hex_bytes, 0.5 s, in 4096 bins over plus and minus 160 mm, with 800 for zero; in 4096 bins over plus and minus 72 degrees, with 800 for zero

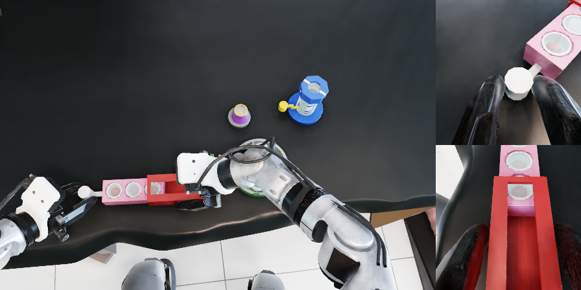R -70 694 176, -79 61 -5, -5 1 100, 49. L -240 696 164, 54 58 61, 74 1 -67, 22. Camera 723, 0 94 35, 100 0 0

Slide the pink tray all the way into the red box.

8087F780A800800800E858F699394D800800800FFF
